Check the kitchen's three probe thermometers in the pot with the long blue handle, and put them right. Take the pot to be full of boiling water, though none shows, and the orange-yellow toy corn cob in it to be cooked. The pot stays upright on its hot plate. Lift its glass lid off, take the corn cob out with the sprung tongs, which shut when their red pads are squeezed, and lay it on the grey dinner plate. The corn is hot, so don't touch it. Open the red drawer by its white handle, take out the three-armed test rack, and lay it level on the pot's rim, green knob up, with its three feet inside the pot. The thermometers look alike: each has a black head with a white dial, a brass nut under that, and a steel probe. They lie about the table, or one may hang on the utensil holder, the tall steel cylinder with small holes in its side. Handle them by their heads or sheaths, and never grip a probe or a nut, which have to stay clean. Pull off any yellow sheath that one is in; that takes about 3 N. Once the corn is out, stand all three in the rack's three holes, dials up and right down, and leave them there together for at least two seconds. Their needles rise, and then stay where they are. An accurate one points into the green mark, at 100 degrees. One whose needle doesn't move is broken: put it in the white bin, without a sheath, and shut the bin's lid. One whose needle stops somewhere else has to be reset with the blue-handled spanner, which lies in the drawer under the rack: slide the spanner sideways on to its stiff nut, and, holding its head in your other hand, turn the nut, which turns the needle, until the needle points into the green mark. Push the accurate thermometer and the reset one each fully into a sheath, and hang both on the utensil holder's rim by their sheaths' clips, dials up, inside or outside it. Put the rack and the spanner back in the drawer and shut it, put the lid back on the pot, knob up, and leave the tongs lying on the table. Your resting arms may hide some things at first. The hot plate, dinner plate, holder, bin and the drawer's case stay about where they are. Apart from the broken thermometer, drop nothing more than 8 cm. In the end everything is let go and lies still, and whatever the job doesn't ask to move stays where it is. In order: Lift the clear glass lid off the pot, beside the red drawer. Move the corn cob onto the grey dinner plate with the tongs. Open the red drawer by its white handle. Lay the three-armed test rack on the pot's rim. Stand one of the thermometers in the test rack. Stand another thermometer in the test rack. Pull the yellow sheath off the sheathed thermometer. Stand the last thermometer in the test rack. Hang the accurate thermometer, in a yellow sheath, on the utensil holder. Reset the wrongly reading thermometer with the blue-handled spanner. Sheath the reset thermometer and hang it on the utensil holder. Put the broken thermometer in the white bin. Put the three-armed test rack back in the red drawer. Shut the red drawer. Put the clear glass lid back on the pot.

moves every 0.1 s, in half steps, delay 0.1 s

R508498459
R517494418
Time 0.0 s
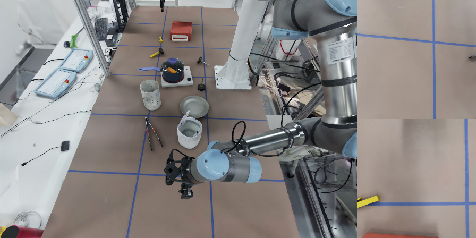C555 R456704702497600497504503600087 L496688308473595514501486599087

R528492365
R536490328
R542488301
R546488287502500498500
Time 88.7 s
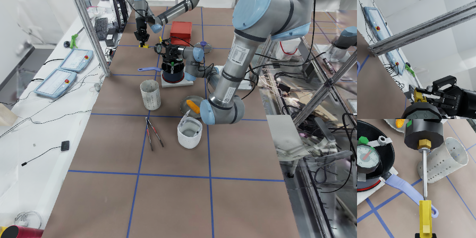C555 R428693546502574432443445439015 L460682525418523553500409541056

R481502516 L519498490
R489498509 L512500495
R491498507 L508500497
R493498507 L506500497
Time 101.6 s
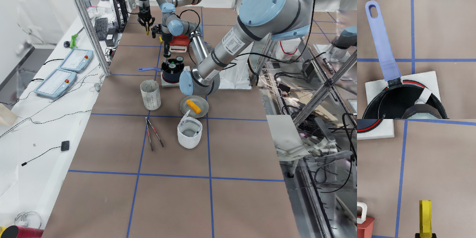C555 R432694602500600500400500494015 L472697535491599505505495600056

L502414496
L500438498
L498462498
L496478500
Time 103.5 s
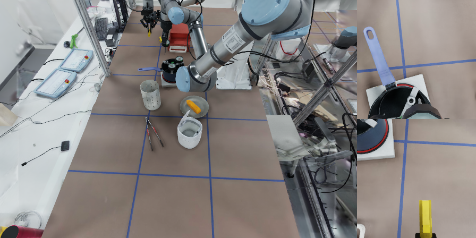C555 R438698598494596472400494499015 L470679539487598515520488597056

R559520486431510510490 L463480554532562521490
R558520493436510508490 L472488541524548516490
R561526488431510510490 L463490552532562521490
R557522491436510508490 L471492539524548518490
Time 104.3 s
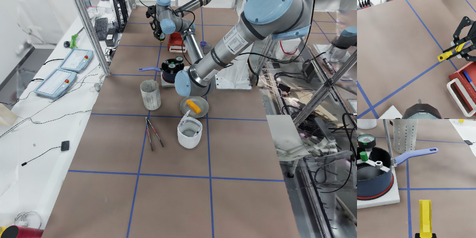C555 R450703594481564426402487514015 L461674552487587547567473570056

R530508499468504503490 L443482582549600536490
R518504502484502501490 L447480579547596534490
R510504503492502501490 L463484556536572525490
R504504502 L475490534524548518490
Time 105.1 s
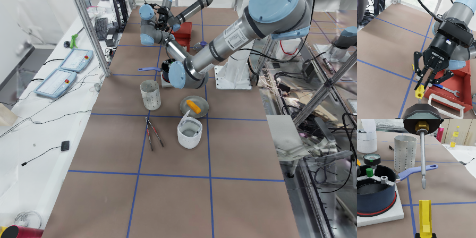C555 R454704594478553418402488518015 L453672565503571571595476520056

hold
hold
hold
hold
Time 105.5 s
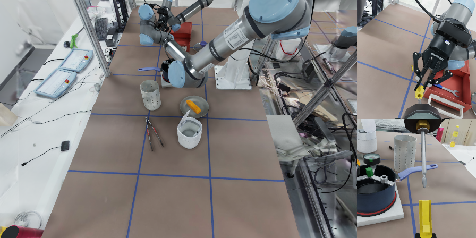C555 R454704594478553418402488518015 L453672565504571571595476519056

hold
hold
hold
hold
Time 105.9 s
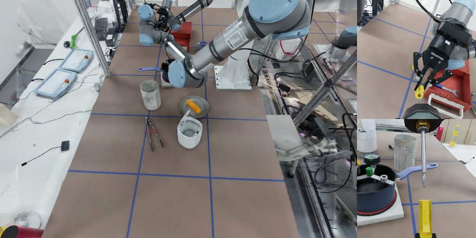C555 R454704594479553418402488518015 L453672565504571570595476519056

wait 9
L501504510498500500490
L502508520494500501490
L500514524
L503516530
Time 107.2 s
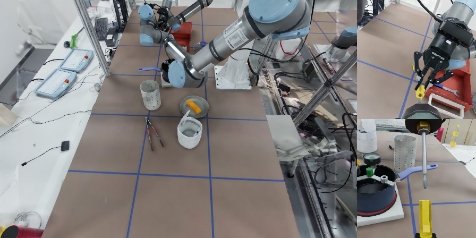C555 R454704594479553418402488518015 L453672565503572570595477520056

L503518530
L503520528
L503528534
L504536542
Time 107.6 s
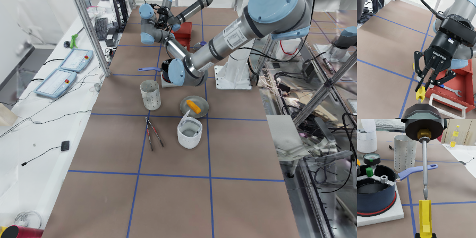C555 R454704594478553418402488518015 L453675569503573569595477520056

L504544548
L503552554
L503554556
L503556558
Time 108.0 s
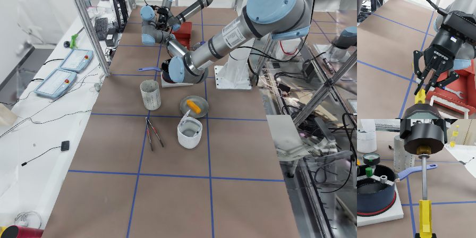C555 R454704594478553418402488518015 L453680574503573569595477520056

L503550552
L502542546
L504536538
L503530532
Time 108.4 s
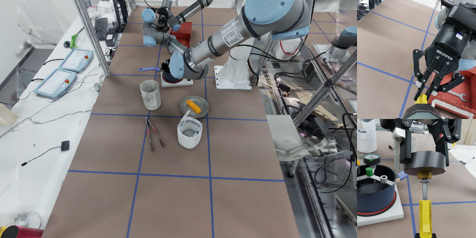C555 R454704594478553418402488518015 L454686580504573569595477520056

L502520524
L501512516
L501506512
L501502508
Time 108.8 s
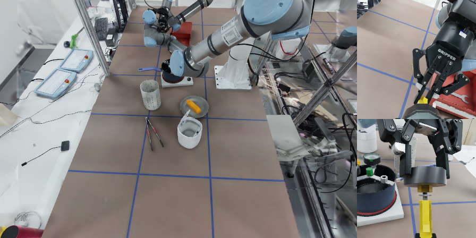C555 R454704594479553418402488518015 L454689582504573569595477520056

L501500506
L500500504
hold
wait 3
R500498500500498500530
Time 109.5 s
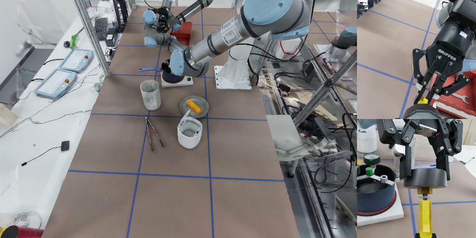C555 R454704594478553418402488518015 L454689582503573569595477520056

R500498500500498500530
R500498500500498500530
R500498498500500500530
R498500500500500500526
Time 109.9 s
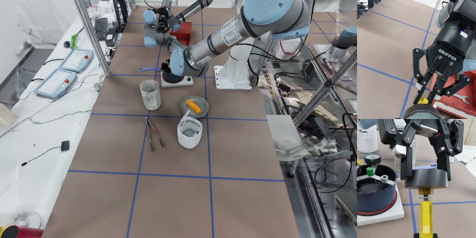C555 R454704594479553418402488517033 L454689583503573569595477520056

R498500500500500500511
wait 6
R506484526
R513468549
R521454572 L503482466495488492490
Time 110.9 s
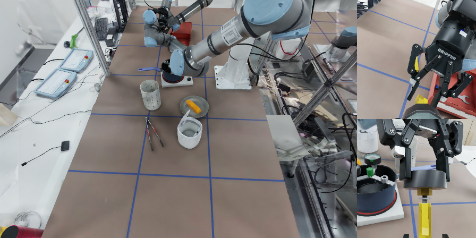C555 R454703595479553418402488517044 L454689583503573569595477520056

R524444588 L505466429491478485490
R521454572 L510458374481452470490
R515468551 L512454328472432456490
R509480529 L517450298465414447490
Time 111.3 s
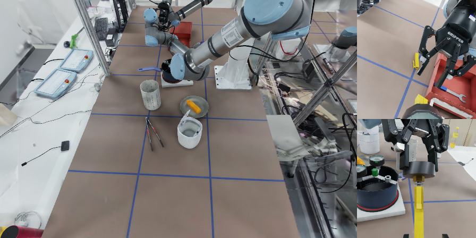C555 R457697605479553418402488517044 L455685574502576565590471532056

R505490516 L524452281460404441490
R503496508 L527454271458398440490
R502498504 L528458264458394440490
L530468262459390444490
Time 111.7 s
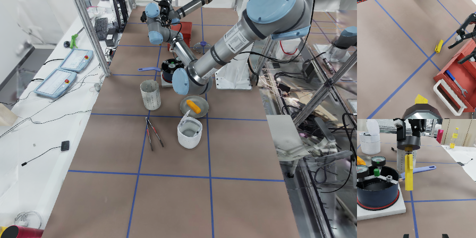C555 R457696606479553418402488517044 L459679549498586552561460568056

L530478260459388448490
L530494260460384454490
L530506260460382460490
L530522262461380465490
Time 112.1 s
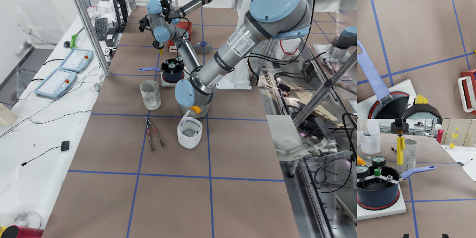C555 R457696607479553418402488517044 L462677521498594535515465593056

L530532262461378471490
L530540264459378474490
L530544264460376478490
L530544278460384480490
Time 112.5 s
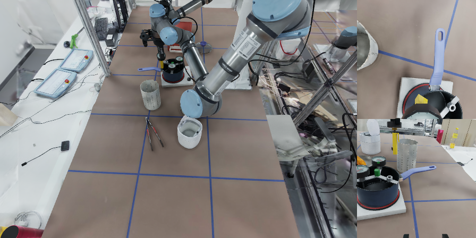C555 R457696607479553418402488517044 L466681494497598518464482592056

L527542291462390481490
L520530346473420486490
L512520394481446492490
L506510437489470495490
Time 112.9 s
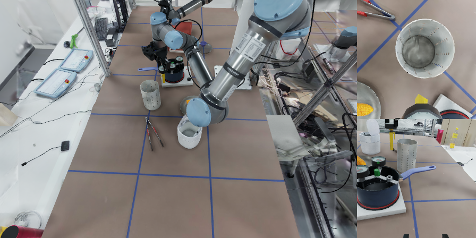C555 R457696607479553418402488517044 L470686472500600503430498571056

L501504466494484499490
L498502480498492500490
L497500488
L497500492
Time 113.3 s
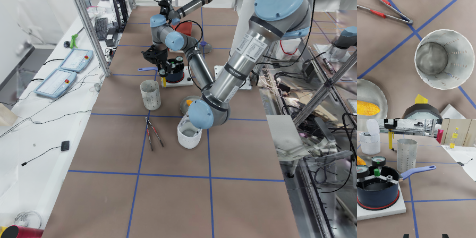C555 R457696606479553418402488517044 L470687468501600501425500566056

L498500496
hold
hold
hold
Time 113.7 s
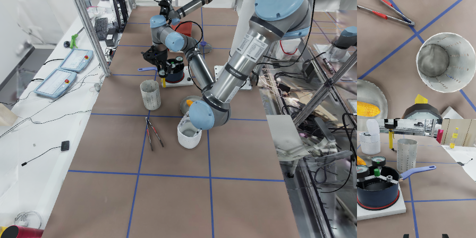C555 R457696606479553418402488517044 L470687467500600501424500566056

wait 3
L478504496498500500490
L455510490496500500490
L449512489
L451514487
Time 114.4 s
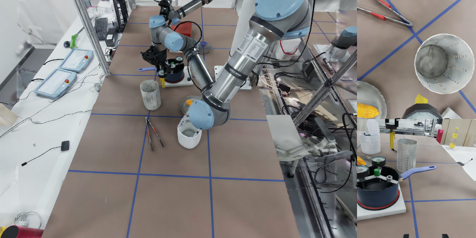C555 R457696606479553418402488517044 L467687467500600500425500566056

L465510489
L477506494
L488510497
L494516499
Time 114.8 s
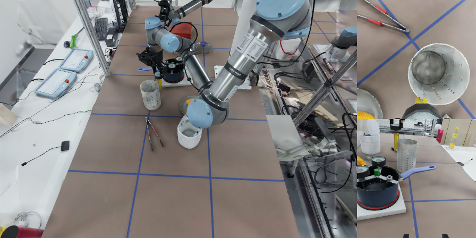C555 R457696606479553418402488517044 L463688466500600499425501566056

L496522498
L498526498
L500532498
L502534500
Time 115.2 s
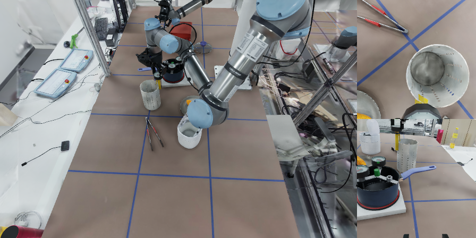C555 R457696606479553418402488517044 L462690466500600499425500566056

L504534500
L504536500
L504536500
L504536500
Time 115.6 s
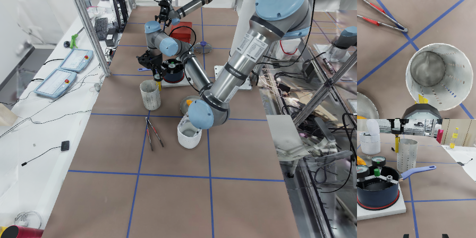C555 R457696606479553418402488517044 L462694466500600499425500566056

L504530500
L504522500
L504514498
L502510498
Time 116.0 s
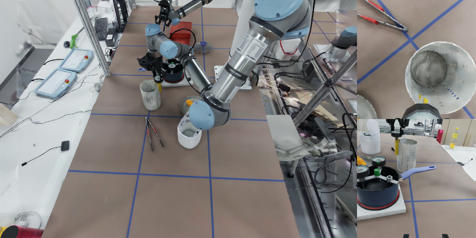C555 R457696606479553418402488517044 L462697466500600499425500566056

L502506498
L502506500
hold
hold
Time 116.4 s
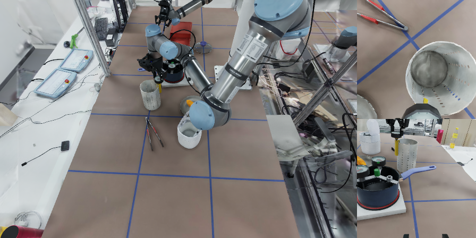C555 R457696606479553418402488517044 L462698466500600499425501566056

hold
hold
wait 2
R461502508514506519491 L500498500500500500519
R423504515526512540491 L500498500500500500519
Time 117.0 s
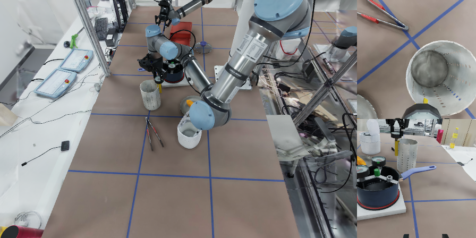C555 R457696606479553418402487517044 L463698466500600499425501566056

R382512529546516562491 L500498500500500500519
R357518539562516579490 L500498500500500500519
R370534550578506579500 L500476500500500500519
R389548559591494576500 L500452500500500500506
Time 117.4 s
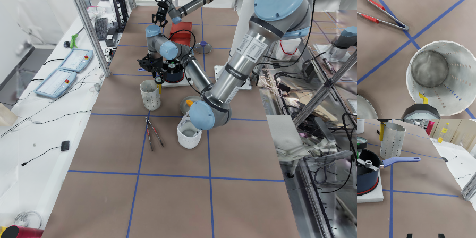C555 R443697610459559431411459518035 L463698466500600499425501566075

R430562567602478563500 L498430500
R462572570611466550500 L498416500
R499576574614452536500 L498432500
R523578576615444524500 L498452500
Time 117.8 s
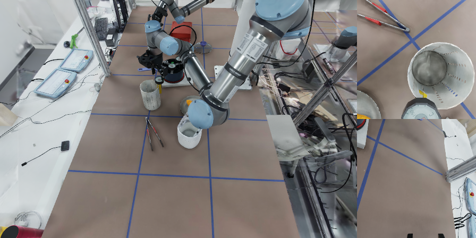C555 R434704617446571455425435488035 L463690466500600499425501566075

R548576580611434510500 L498472500
R566572582610430500500 L498484500
R590568580603422488500 L498492500
R610564576596416479500
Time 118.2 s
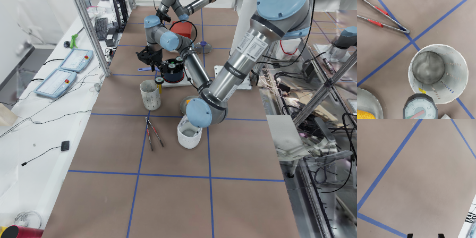C555 R440713627452585478437449441035 L463686466500600499425501566075

R640560563581410464500
R667554551570404453500 L500504500
R692548530551404441500 L500506500
R706542515536406434500 L500506500
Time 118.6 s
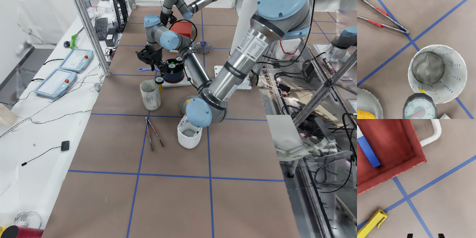C555 R457720634471595495461483409035 L463686466500600499425501566075

R683558503523424440500 L500506500
R656574498515440450500 L502506498
R610596496509462465500 L502504498
R574614497504478480500
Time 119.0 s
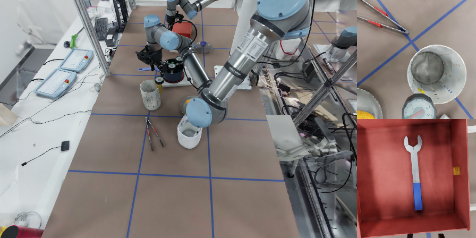C555 R477727635495600499489499401035 L462686466500600499425501566075

R544594498503488488500
R526568500501494494500
R514542499
R508522499
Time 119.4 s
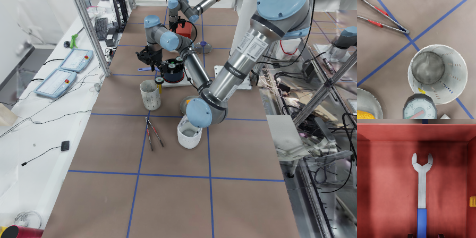C555 R483737634500600500493500400035 L463686466500600499425501566075

R504512500
R502506500
R502504500
hold
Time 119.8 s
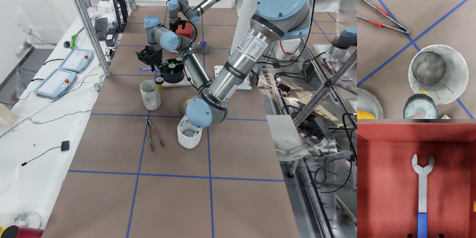C555 R483739634500600500494500400035 L463686466500600499425501566075

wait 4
R508522503498502500500
R518546504498506500500
R518552504
R514550505
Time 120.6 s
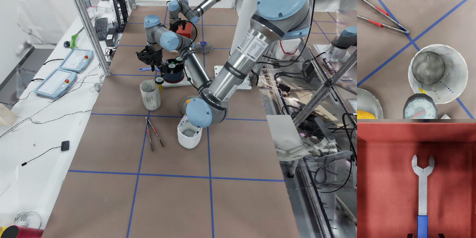C555 R484742635500600500492500400035 L463686466500600499425501566075

R510540503
R504532502
R502522502
R502514502
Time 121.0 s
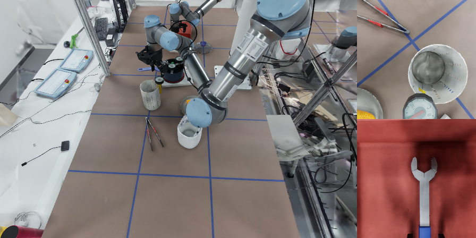C555 R485747635500600500491500400035 L463686466500600499425501566075

R500508500
R500504500
R500502500500500500465
R500502498500500500465
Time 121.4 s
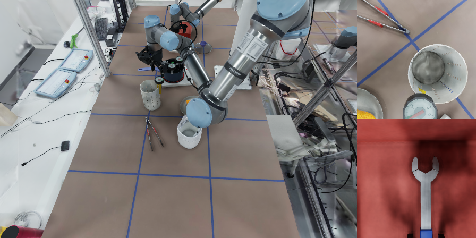C555 R486748635500600500491500400035 L463686466500600499425501566075

R500500498500500500465
hold
R500500500500500500474
R500500500500500500484
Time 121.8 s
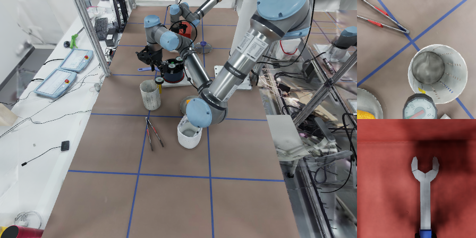C555 R486748635500600500491500400015 L463686466500600499425501566075

R500500500500500500484
R500482500500500500484 L508504517500526500500
R500464500 L517506535500552500500
R500424500 L527510558500586498500
R498390502 L537512577500610498500
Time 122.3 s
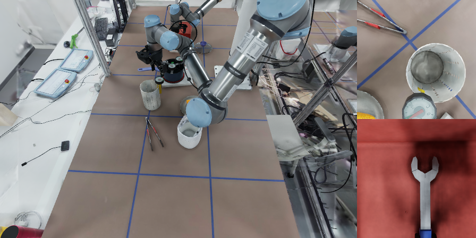C555 R486745635500600500491500400015 L463686468500600499433501575075

R500366502 L542514586500626498500
R500352502 L547514590500634498500
R500384504 L549516594500636498500
R500418504 L549516594500638498500
